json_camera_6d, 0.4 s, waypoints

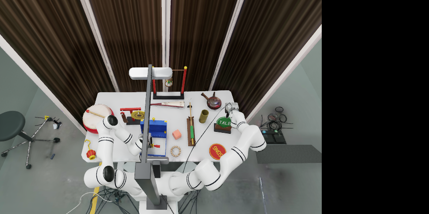R 465 56 1302, -21 60 78, 19 -75 63, 36, tips -10 94 119, -27 124 146, -23 74 84, -38 78 71, -54 82 61. L -67 274 1295, 41 75 51, -3 -55 83, 21, tips -6 94 113, 11 113 146, 15 79 82, 32 81 74, 49 84 68. Camera 1309, -2 -53 -85
{"right": {"position": [0.465, 0.056, 1.302], "rotation": [-0.959, -0.281, -0.041, 0.194, -0.753, 0.629], "gripper": 0.036, "thumb": [-0.010, 0.094, 0.119], "index": [-0.027, 0.124, 0.146], "middle": [-0.023, 0.074, 0.084], "ring": [-0.038, 0.078, 0.071], "little": [-0.054, 0.082, 0.061]}, "left": {"position": [-0.067, 0.274, 1.295], "rotation": [-0.910, 0.358, 0.207, -0.029, -0.554, 0.832], "gripper": 0.021, "thumb": [-0.006, 0.094, 0.113], "index": [0.011, 0.113, 0.146], "middle": [0.015, 0.079, 0.082], "ring": [0.032, 0.081, 0.074], "little": [0.049, 0.084, 0.068]}}

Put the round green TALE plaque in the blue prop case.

{"right": {"position": [0.475, 0.062, 1.318], "rotation": [-0.960, -0.277, -0.036, 0.196, -0.759, 0.621], "gripper": 0.036, "thumb": [-0.010, 0.094, 0.119], "index": [-0.027, 0.123, 0.146], "middle": [-0.023, 0.074, 0.084], "ring": [-0.038, 0.078, 0.071], "little": [-0.054, 0.082, 0.061]}, "left": {"position": [-0.067, 0.274, 1.295], "rotation": [-0.911, 0.358, 0.207, -0.029, -0.554, 0.832], "gripper": 0.000, "thumb": [-0.006, 0.094, 0.114], "index": [0.011, 0.113, 0.146], "middle": [0.015, 0.079, 0.082], "ring": [0.032, 0.081, 0.074], "little": [0.049, 0.084, 0.068]}}
